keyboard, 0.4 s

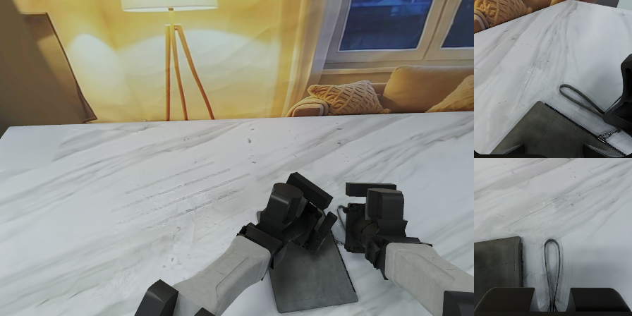R 251 682 419, 1 67 74, 100 2 -3, 5. L 157 674 450, 64 46 61, 68 2 -73, 74. Camera 696, -1 70 71, 100 2 0

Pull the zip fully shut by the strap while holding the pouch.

R> d4 s40 k3 q2 x5
